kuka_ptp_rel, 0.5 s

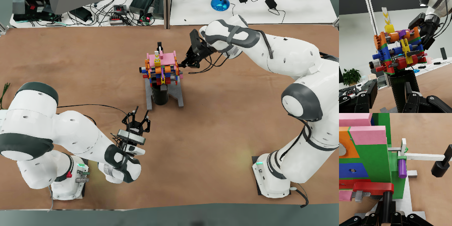R joints 46 15 -16 -114 59 131 -103, 496 -79 239, -8 68 -73, 99 11 -1, 17. L joints -59 15 -34 -161 112 78 -155, 247 134 214, 92 -36 15, -31 -92 -26, 44. Camera -177 3 1172, 39 0 -92, -1 -100 0

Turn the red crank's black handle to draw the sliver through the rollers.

R: PTP_REL {A1 0.50, A2 -5.70, A3 0.80, A4 -3.07, A5 -3.35, A6 0.21, A7 4.00}
R: GRIP(0.0)
L: GRIP(45.0)
